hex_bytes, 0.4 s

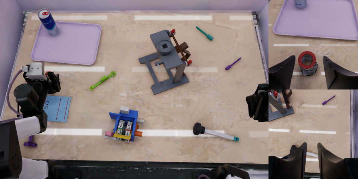R 330 620 219, -3 56 82, 100 -1 4, 22. L -360 829 396, 0 26 97, 100 1 0, 55. Camera 907, -2 93 37, 100 2 0

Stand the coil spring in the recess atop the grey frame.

800800800800800800BFC80A7FB80180D806800680
